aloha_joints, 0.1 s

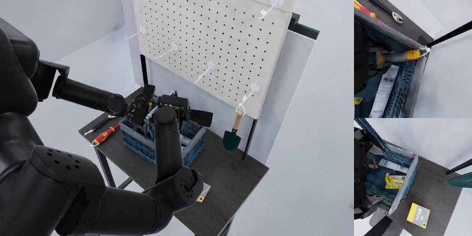R joints -37 -17 57 -81 -128 -20 -78, 506 -54 162, 19 8 -98, -86 -47 -21, 106. L joints -45 19 -83 -65 110 1 68, 515 139 64, 40 30 -86, 46 -88 -9, 32. Camera 3 -508 1013, 49 45 -75, 67 -74 0
[-0.790, 0.339, -1.445, -1.129, 1.917, 0.016, 1.189, 0.30, -0.650, -0.302, 0.989, -1.407, -2.239, -0.348, -1.369, 0.99]

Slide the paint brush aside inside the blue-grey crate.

[-0.795, 0.338, -1.452, -1.126, 1.916, 0.013, 1.182, 0.29, -0.648, -0.305, 0.990, -1.410, -2.239, -0.350, -1.371, 1.00]
